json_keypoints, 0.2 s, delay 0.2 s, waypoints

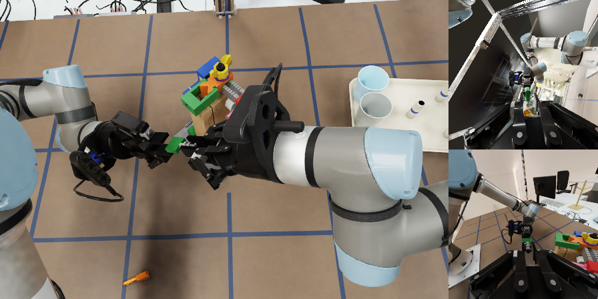R 402 49 317, 33 81 -48, 88 -44 -15, 17. L 422 97 286, -33 -81 49, -38 -37 -85, 26. Camera 170 -22 809, 41 3 -91, -2 -100 -4
{"right": {"points": [362.9, -48.7, 374.6, 385.6, 57.0, 319.4, 418.5, 40.5, 313.9]}, "left": {"points": [461.7, 193.5, 227.4, 413.7, 88.3, 266.9, 430.9, 105.1, 306.0]}}

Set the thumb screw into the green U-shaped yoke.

{"right": {"points": [363.0, -47.8, 374.8, 392.9, 54.1, 318.1, 411.0, 45.0, 315.0]}, "left": {"points": [455.6, 178.3, 236.5, 412.1, 78.0, 287.0, 419.6, 85.3, 304.0]}}
